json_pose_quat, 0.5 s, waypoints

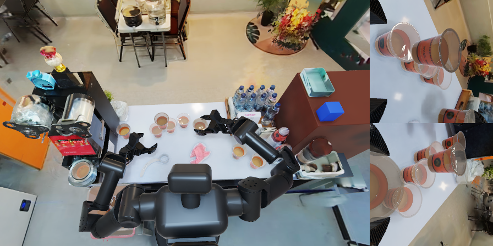R 513 -83 177, 39 73 -56, 88 -48 -1, 91. L 436 216 152, 64 -54 -54, -64 -77 0, 105. Camera -93 27 1328, 47 -2 -88, -4 -100 0
{"right": {"position": [0.513, -0.083, 0.177], "rotation": [0.245, -0.759, -0.449, -0.402], "gripper": 0.091}, "left": {"position": [0.436, 0.216, 0.152], "rotation": [0.163, 0.825, -0.301, 0.450], "gripper": 0.105}}

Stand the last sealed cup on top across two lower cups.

{"right": {"position": [0.579, 0.049, 0.212], "rotation": [0.290, -0.700, -0.530, -0.382], "gripper": 0.085}, "left": {"position": [0.435, 0.216, 0.152]}}
